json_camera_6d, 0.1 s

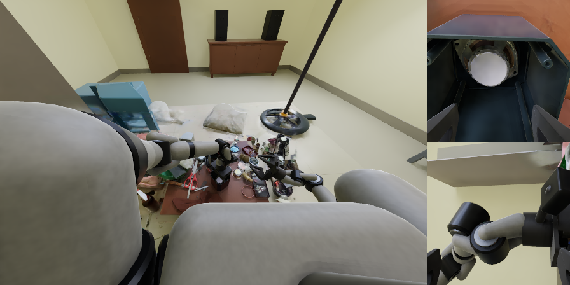R 207 97 591, -88 -45 17, -22 69 69, 84. L 39 191 693, 1 71 71, 62 55 -56, 52. Base. Camera 737, 0 -70 -72
{"right": {"position": [0.207, 0.097, 0.591], "rotation": [0.427, -0.572, 0.700, -0.217, 0.687, 0.694], "gripper": 0.084}, "left": {"position": [0.039, 0.191, 0.693], "rotation": [0.787, -0.438, 0.434, 0.617, 0.553, -0.560], "gripper": 0.052}, "base": [0.000, 0.000, 0.000]}

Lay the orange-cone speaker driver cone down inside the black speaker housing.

{"right": {"position": [0.207, 0.097, 0.591], "rotation": [0.427, -0.572, 0.700, -0.217, 0.687, 0.693], "gripper": 0.085}, "left": {"position": [0.036, 0.170, 0.668], "rotation": [0.790, -0.467, 0.396, 0.611, 0.553, -0.566], "gripper": 0.053}, "base": [0.000, 0.000, 0.000]}
